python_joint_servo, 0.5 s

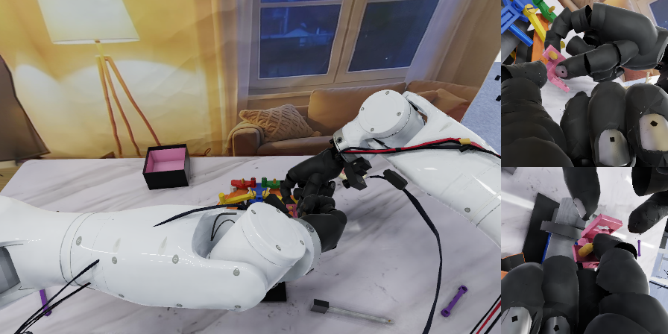R joints -30 -54 30 -70 14 5 70, 451 -96 228, -76 44 -47, -59 -18 79, 13, tips -50 -117 188, -40 -138 195, -50 -116 104, -25 -109 113, -14 -106 108. L joints 24 -70 0 -114 93 -36 -46, 415 -109 254, 78 17 -60, 14 -99 -11, 40, tips -27 112 211, -13 153 213, -23 116 122, -2 109 119, 11 106 111. Camera 88 -19 703, 71 2 -70, 1 -100 -2
right.servo_j([-0.520, -0.936, 0.523, -1.221, 0.243, 0.092, 1.219])
right.gripper.move(0.013)
right.move_thumb(-0.050, -0.117, 0.188)
right.move_index(-0.040, -0.138, 0.195)
right.move_middle(-0.050, -0.116, 0.104)
right.move_ring(-0.025, -0.109, 0.113)
right.move_little(-0.014, -0.106, 0.108)
left.servo_j([0.415, -1.226, -0.006, -1.985, 1.616, -0.627, -0.796])
left.gripper.move(0.040)
left.move_thumb(-0.027, 0.112, 0.211)
left.move_index(-0.013, 0.153, 0.213)
left.move_middle(-0.023, 0.116, 0.122)
left.move_ring(-0.002, 0.109, 0.119)
left.move_little(0.011, 0.106, 0.111)

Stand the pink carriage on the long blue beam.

right.gripper.move(0.000)
left.servo_j([0.419, -1.218, 0.011, -1.948, 1.648, -0.609, -0.743])
left.gripper.move(0.029)
left.move_thumb(-0.024, 0.115, 0.210)
left.move_index(-0.010, 0.149, 0.210)
